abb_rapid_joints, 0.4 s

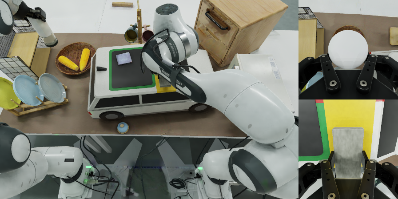R joints 5 -17 26 -115 7 98 25, 373 -98 284, 0 -3 -100, 9 -100 3, 51. L joints 0 -22 8 -111 -3 123 8, 557 472 450, 57 3 -82, 5 -100 0, 62. Camera -130 -46 979, 48 2 -88, 1 -100 -2
T_ROB_R: MoveAbsJ [5.2,-17.3,26.1,-115.4,6.8,98.2,24.9], vmax, fine, tool0;
T_ROB_R: g_MoveTo 51.4;
T_ROB_L: MoveAbsJ [0.3,-21.7,7.6,-110.6,-3.5,123.3,8.0], vmax, fine, tool0;
T_ROB_L: g_MoveTo 62.0;

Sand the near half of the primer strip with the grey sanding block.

T_ROB_R: MoveAbsJ [5.4,-19.3,25.0,-120.0,8.9,101.5,22.0], vmax, fine, tool0;
T_ROB_R: g_MoveTo 11.6;
T_ROB_L: g_MoveTo 21.8;
